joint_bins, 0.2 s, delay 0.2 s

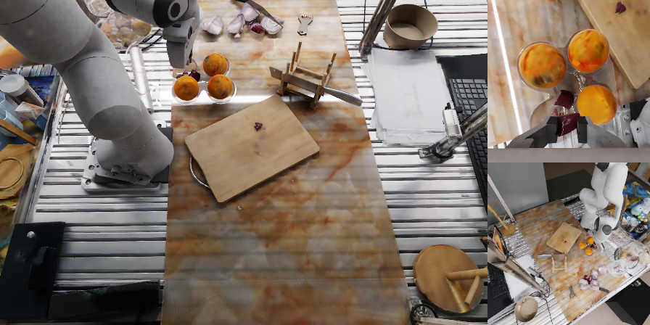R joints 28 -7 44 -168 11 153 114, 274 -108 114, -16 7 -99, -98 14 17, 20. Camera -375 -280 827, 40 1 -92, 0 -100 -1

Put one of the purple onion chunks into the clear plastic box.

130 154 114 132 74 141 165 63
